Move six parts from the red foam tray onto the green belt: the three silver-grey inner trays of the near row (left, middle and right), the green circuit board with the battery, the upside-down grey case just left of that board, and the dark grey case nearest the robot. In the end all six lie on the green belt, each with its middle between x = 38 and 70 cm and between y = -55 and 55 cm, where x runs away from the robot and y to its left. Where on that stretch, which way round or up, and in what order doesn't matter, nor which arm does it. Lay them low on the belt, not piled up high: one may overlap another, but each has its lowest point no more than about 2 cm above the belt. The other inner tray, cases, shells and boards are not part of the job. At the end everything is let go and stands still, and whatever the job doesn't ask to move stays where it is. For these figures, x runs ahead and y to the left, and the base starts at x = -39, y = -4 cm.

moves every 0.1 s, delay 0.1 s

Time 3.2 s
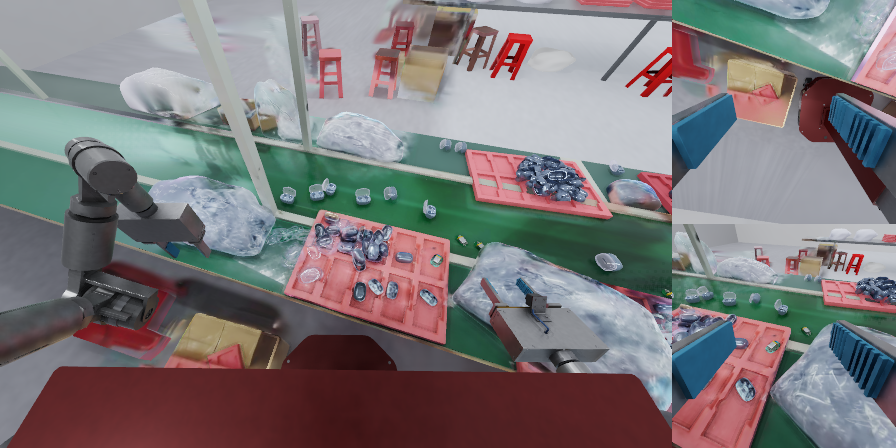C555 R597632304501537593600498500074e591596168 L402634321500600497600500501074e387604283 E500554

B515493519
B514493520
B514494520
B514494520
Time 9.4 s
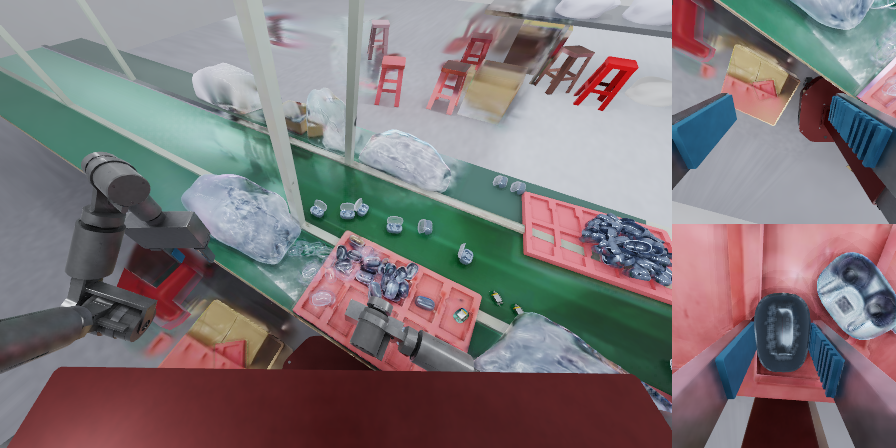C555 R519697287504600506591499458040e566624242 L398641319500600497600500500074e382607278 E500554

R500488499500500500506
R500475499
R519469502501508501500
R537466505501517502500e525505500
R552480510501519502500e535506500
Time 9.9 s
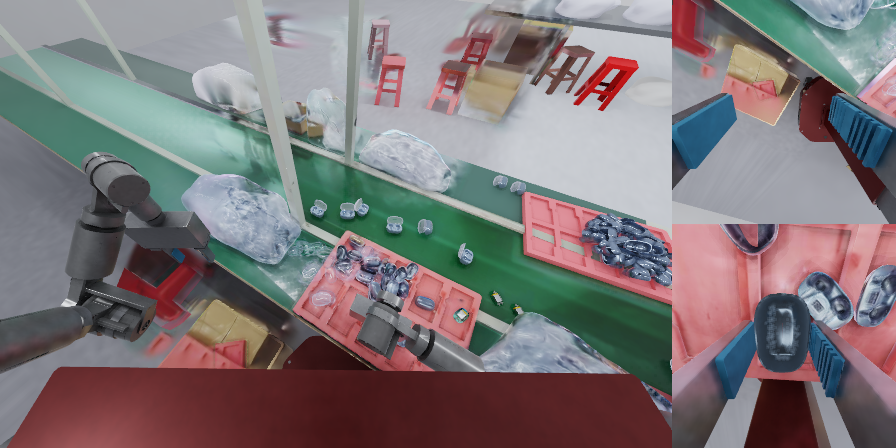C555 R527685288503600506584501446040e570625241 L398641319500600497600500500074e382607278 E500554

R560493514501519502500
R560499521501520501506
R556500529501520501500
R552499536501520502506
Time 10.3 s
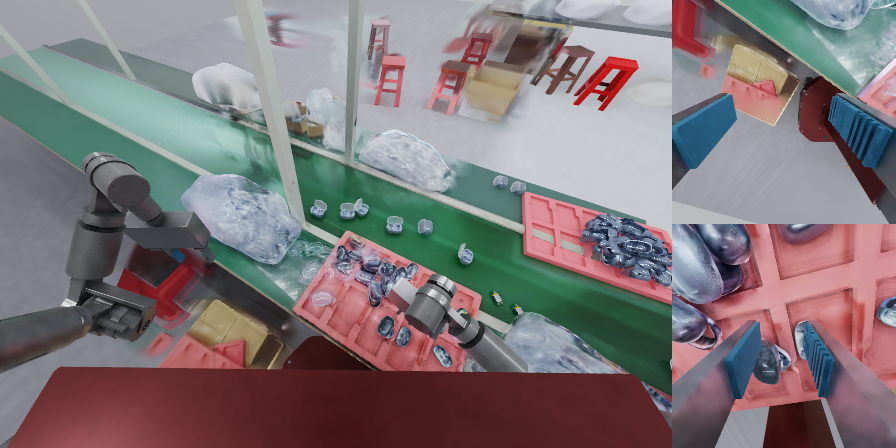C555 R552683296503600507565504424032e582626241 L398641319500600497600500500074e382607278 E500554

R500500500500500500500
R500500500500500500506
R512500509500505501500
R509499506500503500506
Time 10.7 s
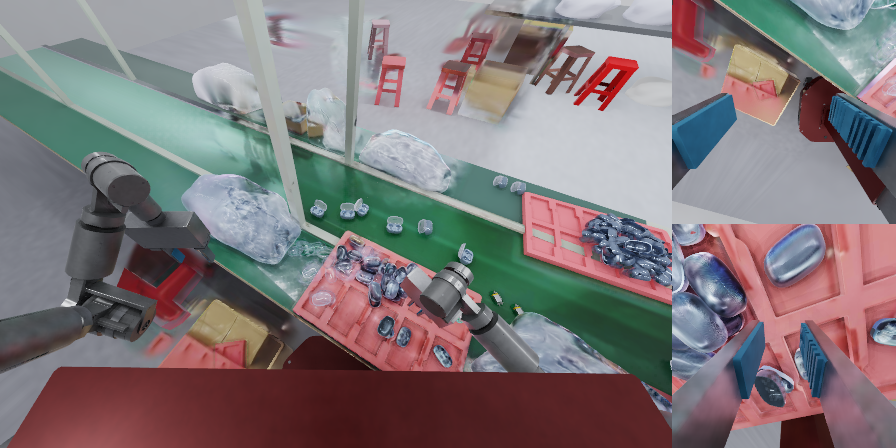C555 R558684301503600507559504419027e586626242 L398641319500600497600500500074e382607278 E500554

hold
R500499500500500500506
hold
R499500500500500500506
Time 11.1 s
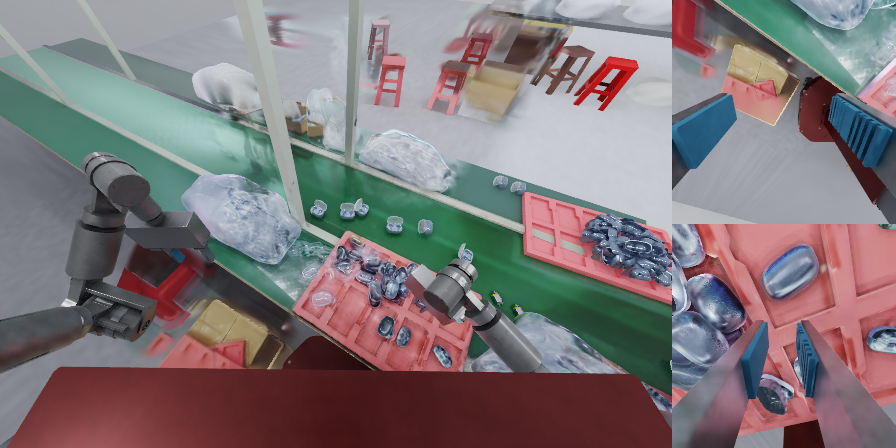C555 R558684301502600507559504419021e587626243 L398641319500600497600500500074e382607278 E500554

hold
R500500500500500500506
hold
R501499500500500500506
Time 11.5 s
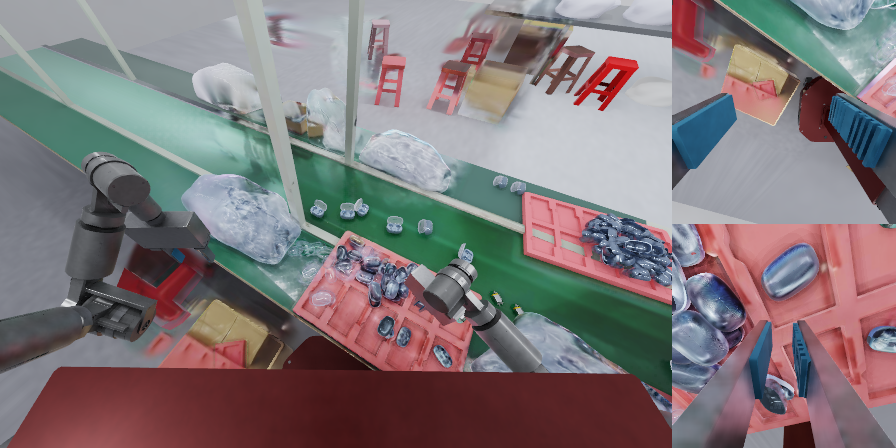C555 R558684301502600507559504419015e587626243 L398641319500600497600500500074e382607278 E500554

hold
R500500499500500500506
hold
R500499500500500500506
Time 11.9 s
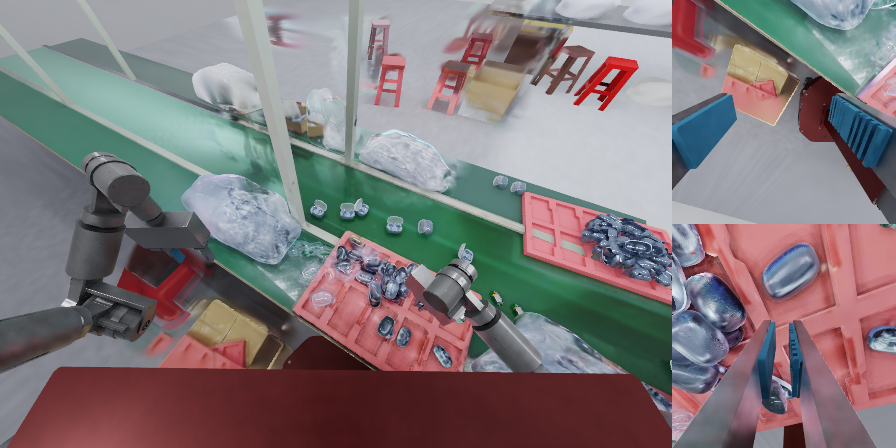C555 R558684301502600507559504419010e587626243 L398641319500600497600500500074e382607278 E500554

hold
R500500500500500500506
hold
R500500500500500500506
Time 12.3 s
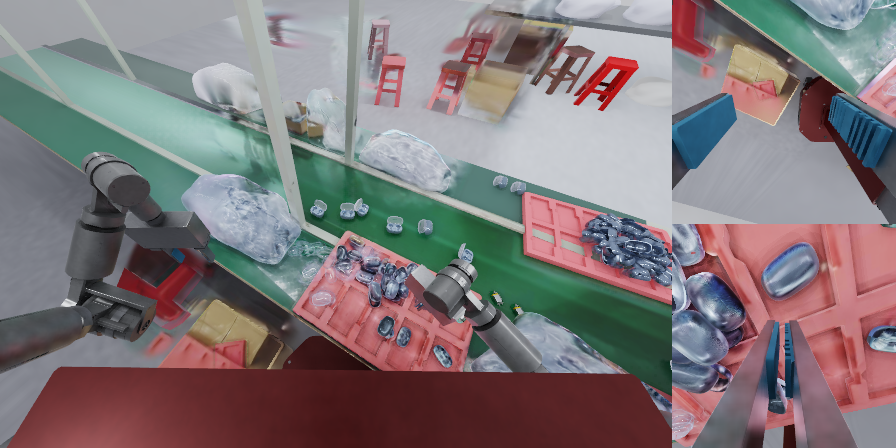C555 R557684301502600507559504419004e587626243 L398641319500600497600500500074e382607278 E500554

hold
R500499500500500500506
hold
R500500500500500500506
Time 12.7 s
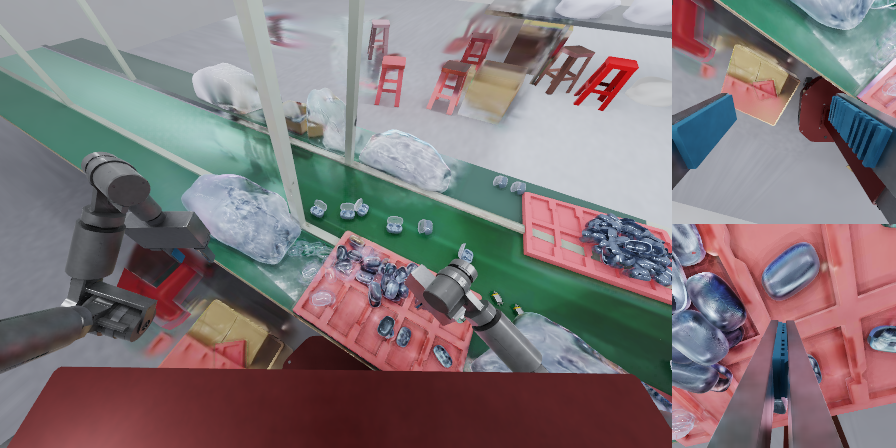C555 R557684301502600507559504419000e583625244 L398641319500600497600500500074e382607278 E500554

hold
R485497494497496495540
R470495488493492491540
R453494482490488488531
R445493478489486486513
R451498480490487487500
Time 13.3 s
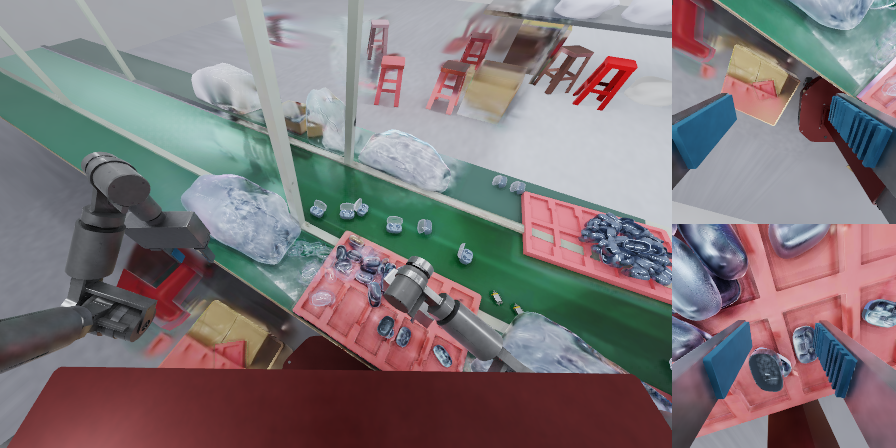C555 R540682293520598495570482431052e570621252 L398641319500600497600500500074e382607278 E500554

R458504482490489488500
R478507490495494494500e482483519
R500510498
R503507499
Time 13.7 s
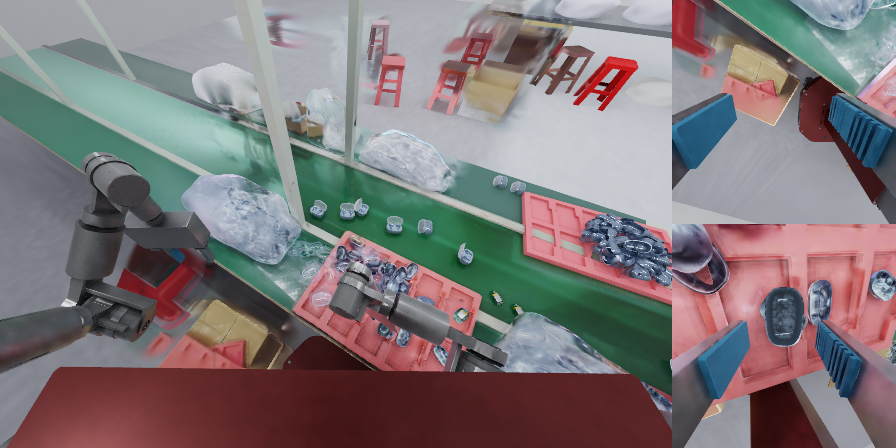C555 R530685289530595490574470440052e557615258 L398641319500600497600500500074e382607278 E500554

hold
hold
hold
R502508500
R504517499499501500500
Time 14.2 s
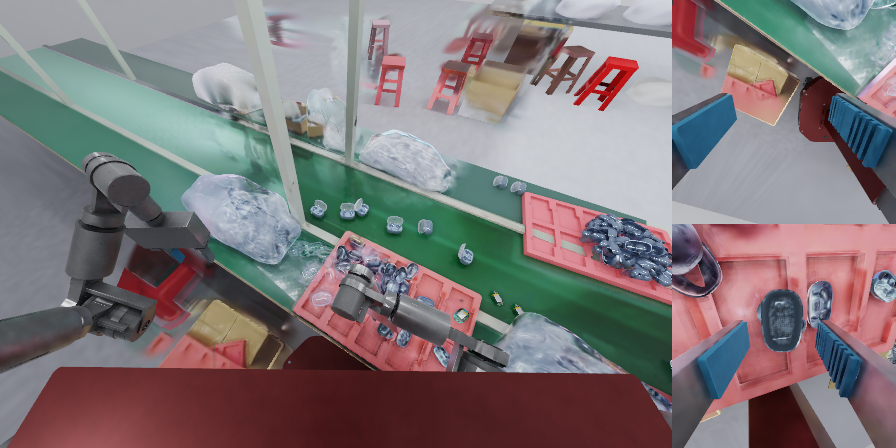C555 R530686289530595490574470440052e558615258 L398641319500600497600500500074e382607278 E500554

R505516498
R504513498e509501505
R503509499e510500507
R503505500
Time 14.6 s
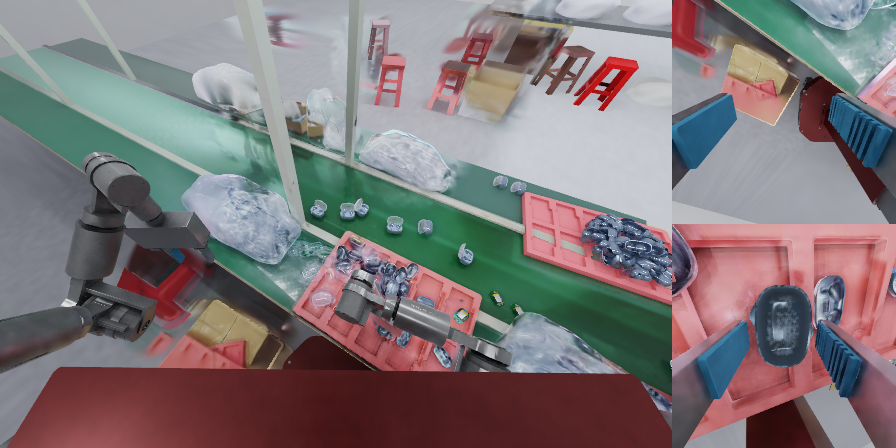C555 R532693288530594488573469440052e559616259 L398641319500600497600500500074e382607278 E500554

R502503500500500500460
R501501500500500500460
R500500500500500500461
R500500500500500500461e504498505
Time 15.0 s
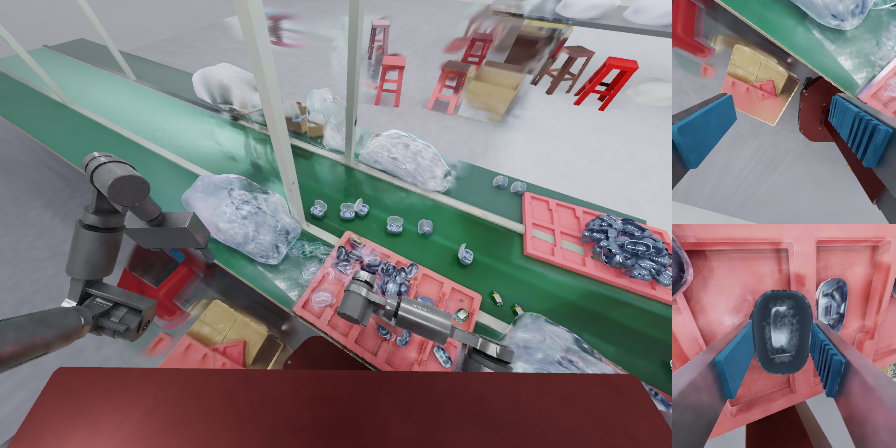C555 R532694288530595488574469440040e561615260 L398641319500600497600500500074e382607278 E500554

R500499500500500500461e504498505
hold
hold
hold
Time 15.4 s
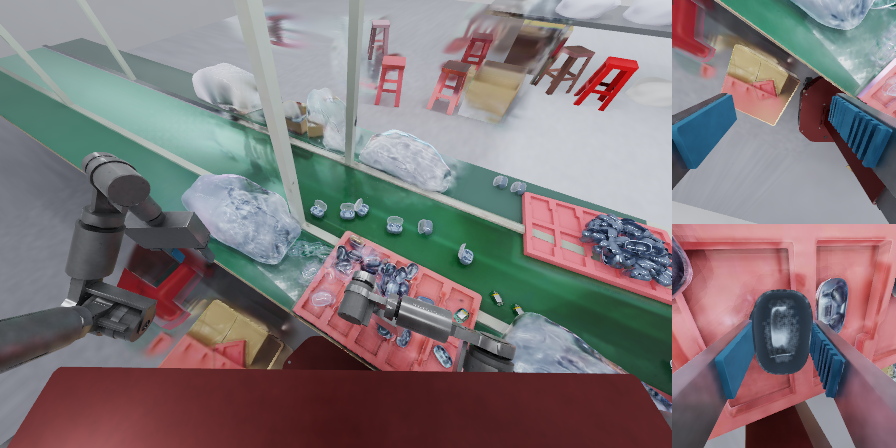C555 R532694288530595488574469440040e562615261 L398641319500600497600500500074e382607278 E500554

R499489502500500500506
R497477505
R519478515503510502500
R542483523506520504500
R554491525507523504500
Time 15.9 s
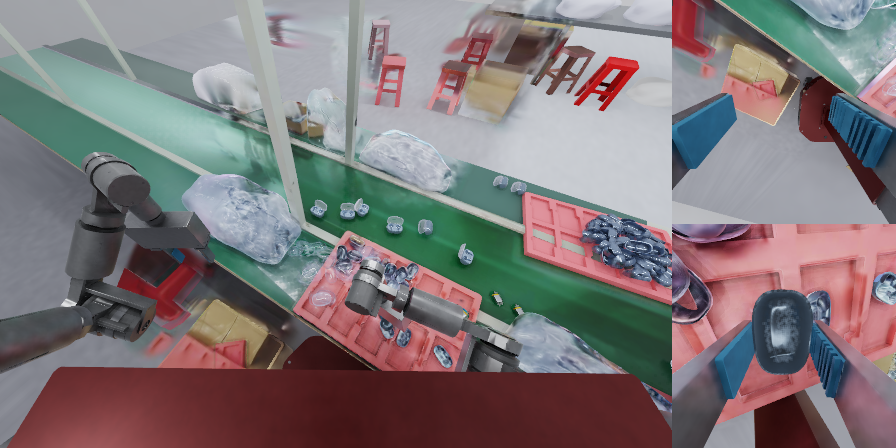C555 R537686292527596488568473432040e567616262 L398641319500600497600500500074e382607278 E500554

R557497525507524504500e553507498
R558500527507524504500e548504497
R556500530507524504500
R552500534507524504500
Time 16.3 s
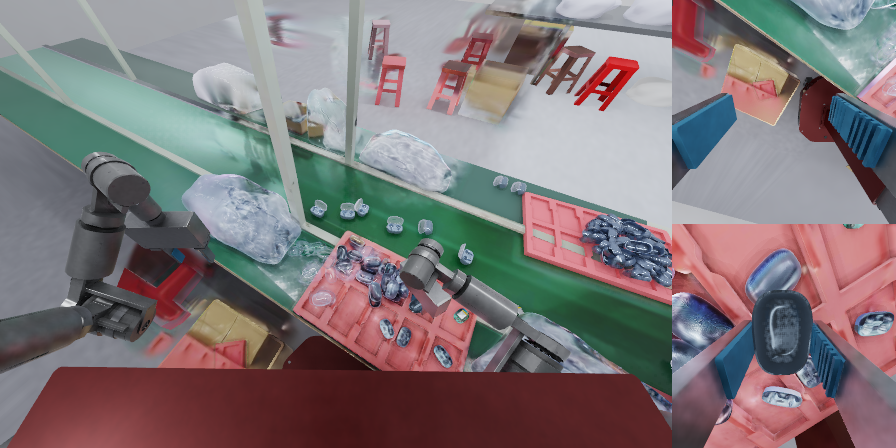C555 R564685304516598491536486408040e589618262 L398641319500600497600500500074e382607278 E500554

R549499538508524504500
R547499542508525504500
R543499545507525505500
R539502547507524505500
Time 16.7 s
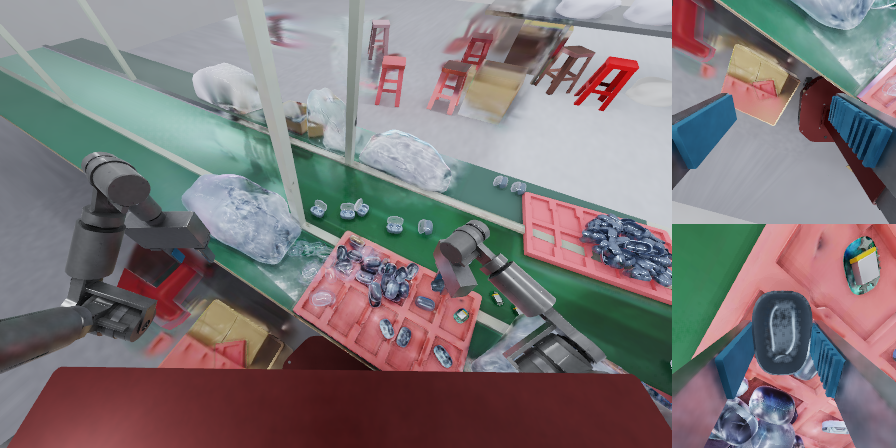C555 R584686322507600498500498400040e600616264 L398641319500600497600500500074e382607278 E500554

R537505549507524504500
R531517542507522504500
R526528535507521504500
R513526518504512502500e490498507
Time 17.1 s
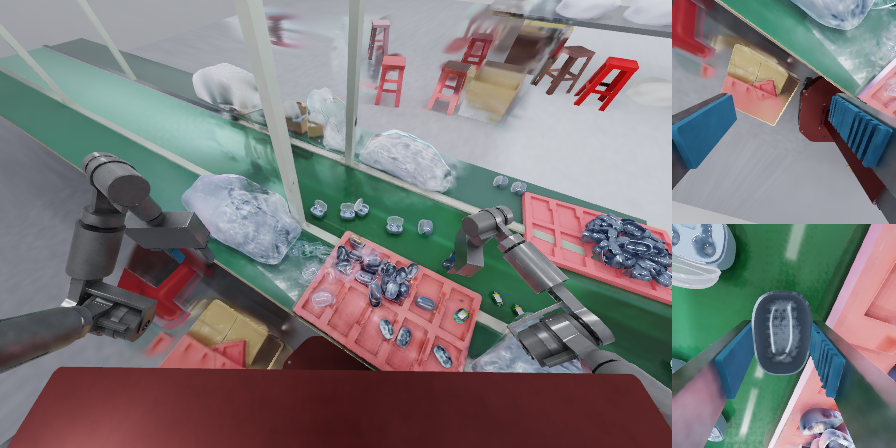C555 R598691338502600506469506405040e602612270 L398641319500600497600500500074e382607278 E500554

R502520505501504501500
R499511501501501500514
R500503501500500500513
R500500500
